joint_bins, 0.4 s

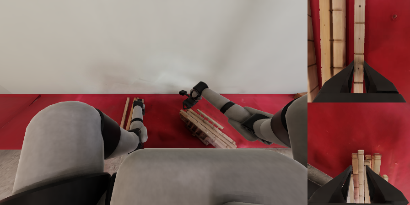R joints -27 32 -30 -93 8 72 -35, 556 -200 162, 19 15 -97, 61 -80 0, 37. L joints -7 -14 12 -71 -27 55 -15, 587 183 31, 40 -1 -91, -3 -100 0, 23. Torso joints 16. Base. Camera 65 60 717, 70 0 -72, 0 -100 0

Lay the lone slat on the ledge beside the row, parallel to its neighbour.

128 128 128 128 128 128 128 107 127 129 128 128 128 128 128 0 128 128 128 128
